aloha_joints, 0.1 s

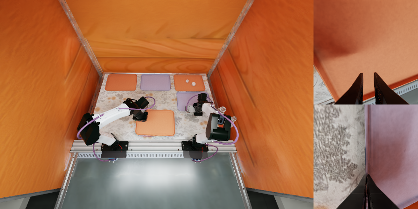R joints -5 83 43 -31 2 -96, 287 -348 36, 31 -7 -95, 95 -2 31, 2. L joints -47 80 58 -55 10 -37, 171 84 109, 2 -27 -96, -19 -95 26, 15. Camera -176 4 944, 50 -2 -86, 0 -100 2
[-0.819, 1.404, 1.005, -0.954, 0.167, -0.643, 0.16, -0.094, 1.447, 0.747, -0.544, 0.027, -1.681, 0.02]

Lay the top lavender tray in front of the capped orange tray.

[-0.984, 1.512, 1.178, -1.160, 0.006, -0.401, 0.24, -0.102, 1.482, 0.698, -0.433, -0.046, -1.721, 0.00]
